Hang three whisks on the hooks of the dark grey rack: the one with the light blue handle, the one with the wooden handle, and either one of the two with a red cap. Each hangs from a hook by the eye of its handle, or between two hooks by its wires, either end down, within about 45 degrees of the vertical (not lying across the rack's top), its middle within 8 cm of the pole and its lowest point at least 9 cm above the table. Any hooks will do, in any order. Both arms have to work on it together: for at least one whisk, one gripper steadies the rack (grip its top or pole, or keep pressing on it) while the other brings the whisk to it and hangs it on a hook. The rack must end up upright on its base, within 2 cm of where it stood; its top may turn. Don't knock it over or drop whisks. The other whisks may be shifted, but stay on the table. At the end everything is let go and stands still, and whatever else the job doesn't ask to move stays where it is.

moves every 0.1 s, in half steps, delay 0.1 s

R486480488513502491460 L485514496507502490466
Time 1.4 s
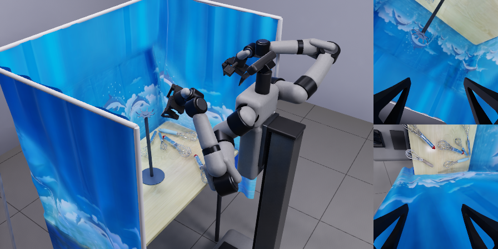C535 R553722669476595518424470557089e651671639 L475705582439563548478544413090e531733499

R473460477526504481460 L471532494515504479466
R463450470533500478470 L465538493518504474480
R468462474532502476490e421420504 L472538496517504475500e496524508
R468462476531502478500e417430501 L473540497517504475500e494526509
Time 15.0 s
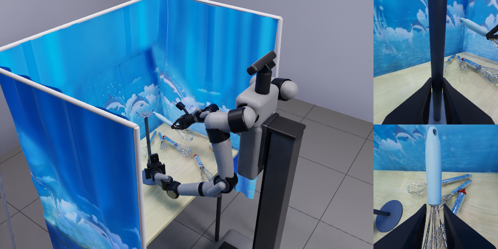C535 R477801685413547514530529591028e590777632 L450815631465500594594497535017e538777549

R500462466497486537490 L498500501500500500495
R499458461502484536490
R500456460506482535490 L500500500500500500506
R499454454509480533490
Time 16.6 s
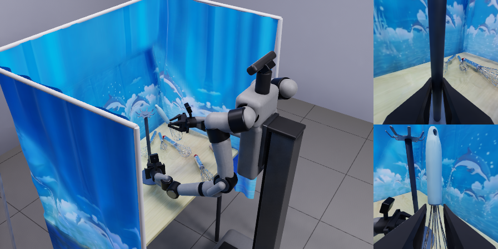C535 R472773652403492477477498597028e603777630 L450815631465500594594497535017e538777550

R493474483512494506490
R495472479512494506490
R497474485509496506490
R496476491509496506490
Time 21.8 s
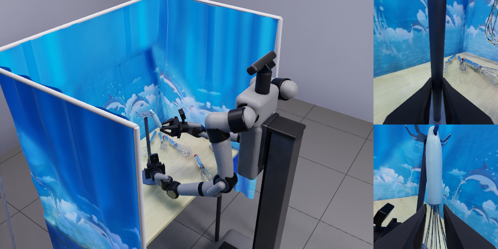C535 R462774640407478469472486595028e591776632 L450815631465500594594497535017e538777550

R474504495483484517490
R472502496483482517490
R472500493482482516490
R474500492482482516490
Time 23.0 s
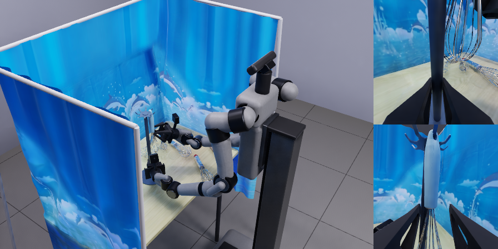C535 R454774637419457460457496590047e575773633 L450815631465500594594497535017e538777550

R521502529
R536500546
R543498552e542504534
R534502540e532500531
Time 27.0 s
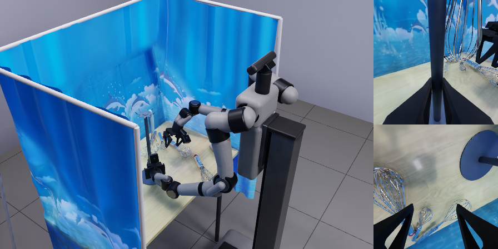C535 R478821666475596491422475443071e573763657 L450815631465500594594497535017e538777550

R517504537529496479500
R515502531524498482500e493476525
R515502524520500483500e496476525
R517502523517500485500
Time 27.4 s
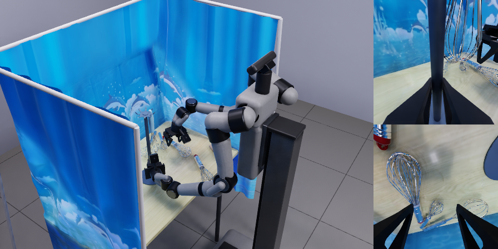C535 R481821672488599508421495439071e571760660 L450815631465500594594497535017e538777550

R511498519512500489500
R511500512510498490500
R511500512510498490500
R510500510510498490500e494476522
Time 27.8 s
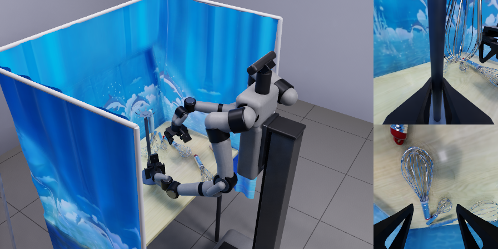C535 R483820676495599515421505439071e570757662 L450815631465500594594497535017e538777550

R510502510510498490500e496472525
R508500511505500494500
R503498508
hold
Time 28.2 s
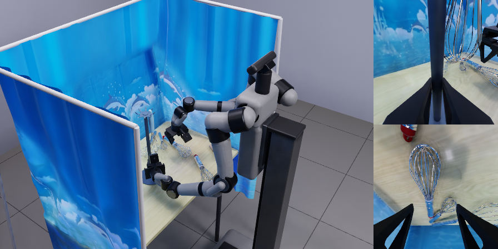C535 R484820677498598519422511438071e570754665 L450815631465500594594497535017e538777550

R502504499
R502504499
hold
hold
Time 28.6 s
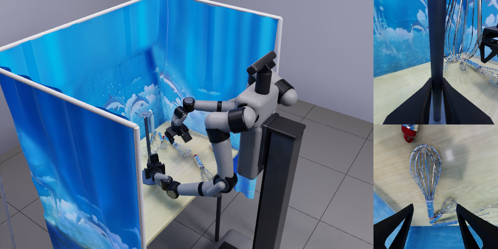C535 R484820677499598519422511439071e570755664 L450815631465500594594497535017e538777550

hold
R496500495500498503500e501510492
R486500488495494511500e502532469
R487506485491490519500e504556438
R505520486489492518500e507568415
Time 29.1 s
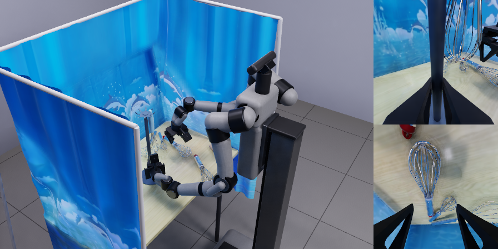C535 R483820678494598519423507437071e570758661 L450815631465500594594497535017e538777550

R541542492489498508500e510564406
R565552497490504500500e512552415
R554542495492504499500e511532440
R521518492e504514472
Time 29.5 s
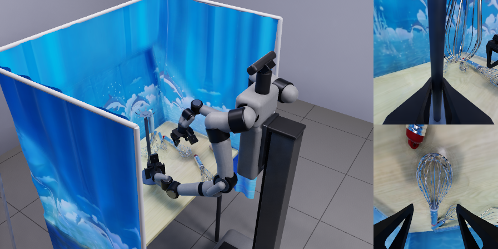C535 R493829678491599512422501437071e572769645 L450815631465500594594497535017e538777550

R501500494
R494492502
hold
hold
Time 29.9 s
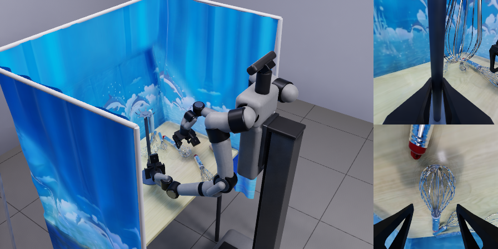C535 R493829677490599512422500437071e572770643 L450815631465500594594497535017e538777550

hold
R495518504
R491538504
R497540502
R502532503
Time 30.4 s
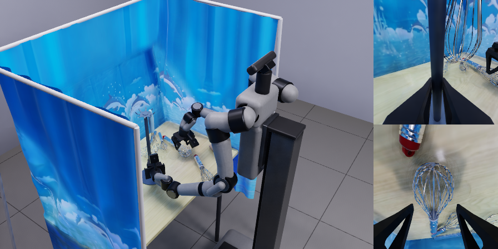C535 R491833677488599511423498437071e572769645 L450815631465500594594497535017e538777550

R500520507
R501514504
R501512502
R501512502
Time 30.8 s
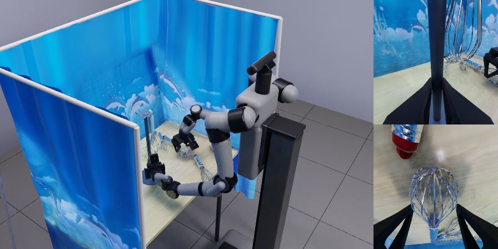C535 R491836678489599511423498437071e572768647 L450815631465500594594497535017e538777550

R501508502500502500460
R501504502500502500460e507498510
R503502500502500499460e507498510
R504502499502500499460
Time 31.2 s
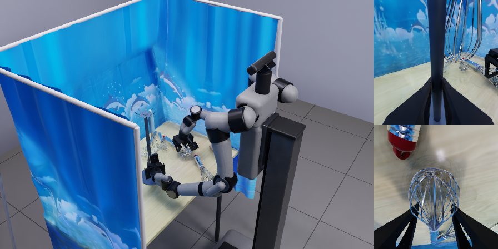C535 R490837678488599511422498437054e572768648 L450815631465500594594497535017e538777550

R503502500502500499460
R503504500502500499460
R502472499
R500442497
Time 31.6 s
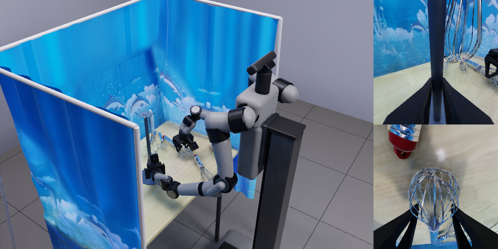C535 R491836679490599513422500437054e572768647 L450815631465500594594497535017e538777550

R492424493
R485422483
R487452485e498500497
R494488492e505498511
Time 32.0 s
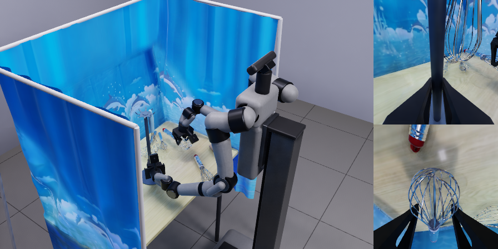C535 R489821677488599512422498437054e571769644 L450815631465500594594497535017e538777550

R505504504
hold
hold
hold
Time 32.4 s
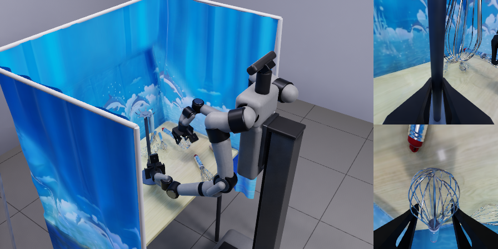C535 R490822677489599513422500437054e572769644 L450815631465500594594497535017e538777550

R495498496497502502490e498500501
R488492497495506504490e497498502
R476482498492510509490e495496504
R464468499491514514490e492494506
R452454498489518518490e489494505
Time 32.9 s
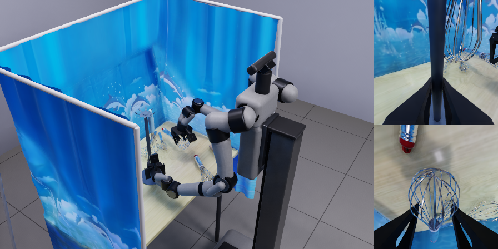C535 R487820676485599508418492443054e571769645 L450815631465500594594497535017e538777550

R442442498485522521490e486492508
R430428496483524525490e482488509
R425416496478526528490e482488509
R423408490474526529490e480486510
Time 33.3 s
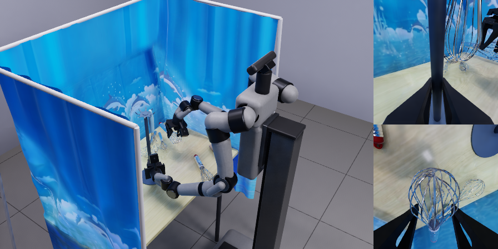C535 R477811675474597500412476459054e569767646 L450815631465500594594497535017e538777550

R426402490471528528490e480486510
R426394490468530528490e479484508
R429390490465530526490e477484509
R435386488462528526490e477482509
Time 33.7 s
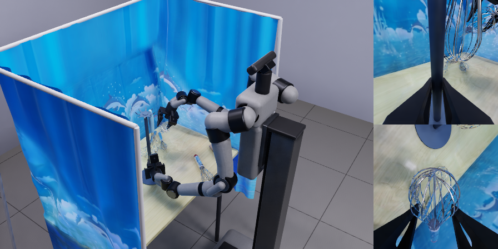C535 R461790674454587485413452492054e565764648 L450815631465500594594497535017e538777550

R439382488459528525490e477482509
R445384486455526523490e477482509
R453386483454522519490e477480509
R459388481453520517490e477480509
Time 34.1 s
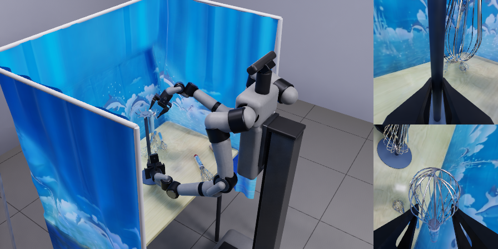C535 R451769672438572469422444528054e561761650 L450815631465500594594497535017e538777550

R462390476453518514490e477480509
R468396474454514511490e479480508
R474402472454510509490e478480507
R480408470455508506490e479480505
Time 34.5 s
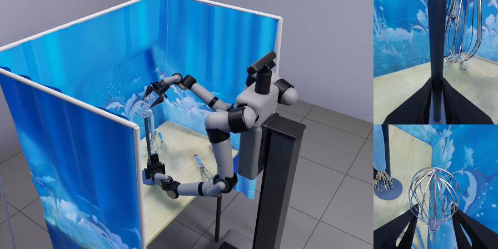C535 R445751668429554455430455555054e557757652 L450815631465500594594497535017e538777550

R485416466457506502490e482480506
R490422463460504500490e482482506
R493428463463500500490e484482505
R496434464467498499490e485484503
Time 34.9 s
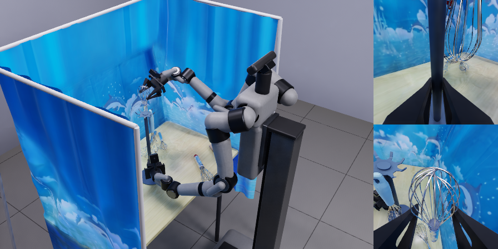C535 R443737661428539443432476569054e554754653 L450815631465500594594497535017e538777550

R498444464470498497490e485484503
R501450464475498496490e487486502
R501456467480496497490e488488501
R503462473484496499490e491490502
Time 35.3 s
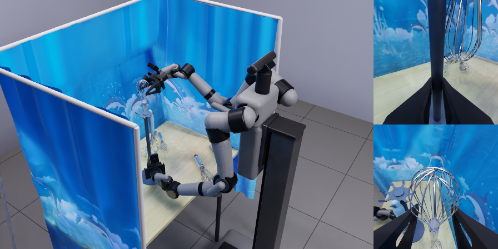C535 R443730656430532436431492572054e552752654 L450815631465500594594497535017e538777550

R502470479487496499490e493492500
R501480484493498500490e496494501
R500484490e496496501
R500488493
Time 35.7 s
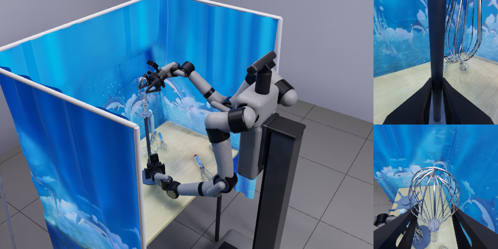C535 R444727653431528433430499572054e551750654 L450815631465500594594497535017e538777550

R501490494
R499490496
R499490496
R499492496
R499494496
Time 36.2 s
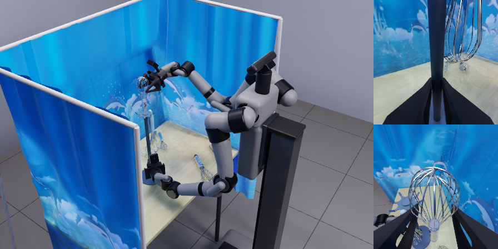C535 R444726653431528433430499572054e551750654 L450815631465500594594497535017e538777550

R500496497
R500496497
hold
hold
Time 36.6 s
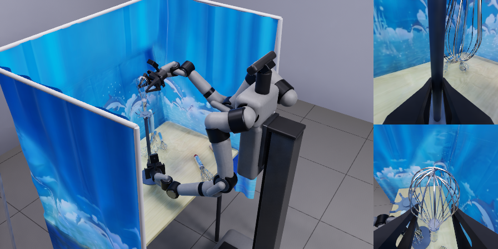C535 R444725653431527433430498571054e551750654 L450815631465500594594497535017e538777550

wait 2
R476502481
R454506461
R454506457
R460506460
R461508454
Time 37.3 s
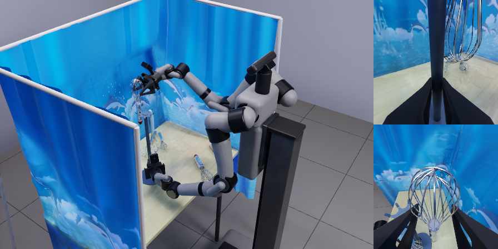C535 R437725645431526432429499571054e547748651 L450815631465500594594497535017e538777550

R468510449
R472506448
R471514447
R478514447
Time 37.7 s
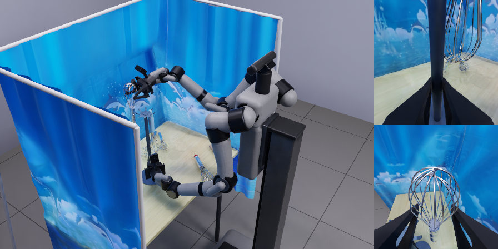C535 R429725632431527432429497571054e544747646 L450815631465500594594497535017e538777550

R492514449
R501514444
R507514445
R520506453
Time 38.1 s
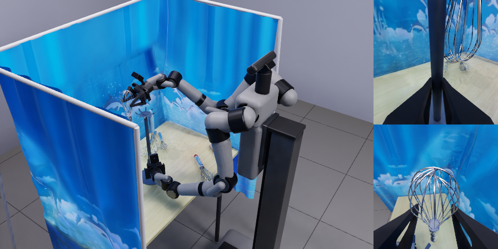C535 R429727619432527431428498570054e543748641 L450815631465500594594497535017e538777550

R532508456
R527514465
R528518492
R540518503
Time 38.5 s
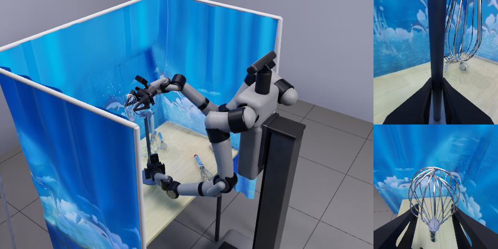C535 R435725612432526432429497570054e546752639 L450815631465500594594497535017e538777550

R540516508
R528516524
R518516534
R512514536
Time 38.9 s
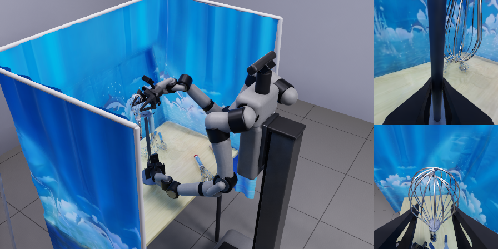C535 R441726612431526432429497570054e550756640 L450815631465500594594497535017e538777550

R511514532
R510514530
R507520520
R503526510
